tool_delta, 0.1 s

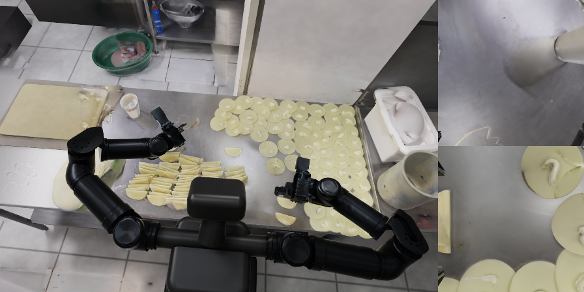R 320 1110 344, 3 99 10, 96 0 -27, 97. L -219 1103 624, -29 86 42, 79 -3 61, 105. Camera 1148, 2 88 47, 100 -2 0

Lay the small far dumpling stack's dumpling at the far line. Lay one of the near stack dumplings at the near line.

R502500500500500500501 L500500500500500500499
